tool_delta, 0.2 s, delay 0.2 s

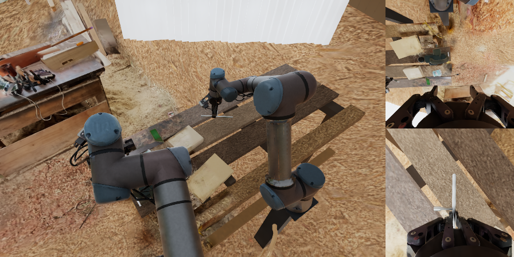R 130 993 1005, 0 100 0, -6 0 -100, 10. L -270 650 450, -24 90 37, -86 -1 -52, 88. Camera 1056, 0 74 67, 100 0 0

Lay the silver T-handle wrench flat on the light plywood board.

R361626488500500489490
